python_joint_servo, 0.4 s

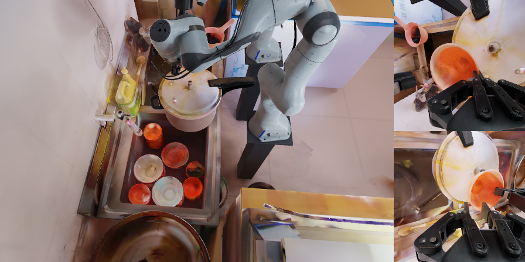R joints 14 -15 13 -122 28 118 18, 431 62 412, 3 44 -90, 5 90 44, 29. L joints 27 -19 -22 -128 -33 99 19, 433 182 360, -9 -42 -90, 7 90 -43, 3. Camera 314 939 1211, 2 -46 -89, -100 -7 1
right.servo_j([0.250, -0.268, 0.223, -2.138, 0.496, 2.067, 0.318])
right.gripper.move(0.029)
left.servo_j([0.476, -0.337, -0.391, -2.230, -0.570, 1.734, 0.330])
left.gripper.move(0.003)

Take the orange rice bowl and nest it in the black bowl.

right.servo_j([0.250, -0.269, 0.223, -2.138, 0.494, 2.067, 0.318])
right.gripper.move(0.030)
left.servo_j([0.470, -0.372, -0.391, -2.258, -0.612, 1.781, 0.327])
left.gripper.move(0.000)
